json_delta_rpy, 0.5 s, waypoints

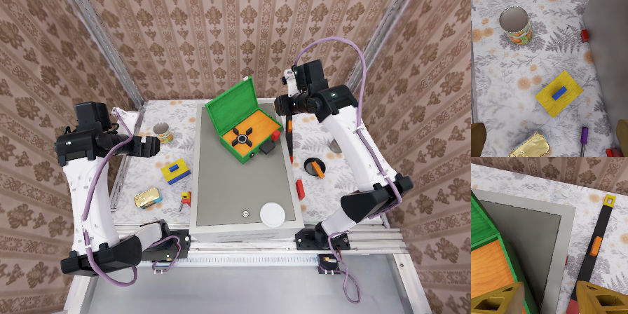R 399 -152 328, 67 21 -72, 29 -96 -1, 37. L 258 330 304, 57 -8 -82, -13 -99 1, 92. Camera -108 3 845, 50 3 -87, 0 -100 -3

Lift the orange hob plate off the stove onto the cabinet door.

{"right": {"position": {"x": -129.7, "y": 90.1, "z": -2.9}, "rotation": {"roll": -1.6, "pitch": 3.2, "yaw": 21.8}, "grip": 0.34}, "left": {"position": {"x": -0.1, "y": -0.1, "z": -0.1}, "grip": 1.00}}
